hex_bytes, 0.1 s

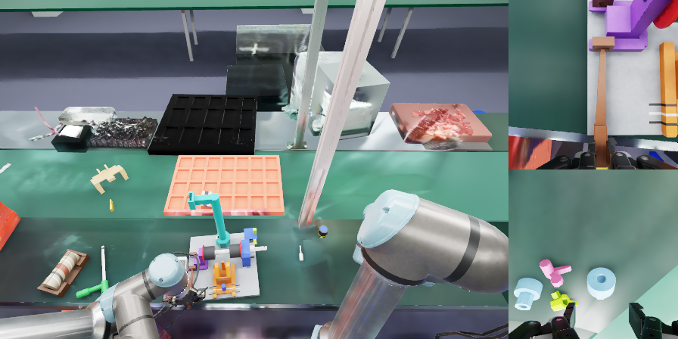R 570 909 519, 67 71 21, -30 0 95, 61. L -216 948 287, 0 100 5, 100 0 9, 14. Camera 974, 0 73 68, 100 0 0

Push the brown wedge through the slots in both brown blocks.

8008008008008008004F5818801801800800800FF6
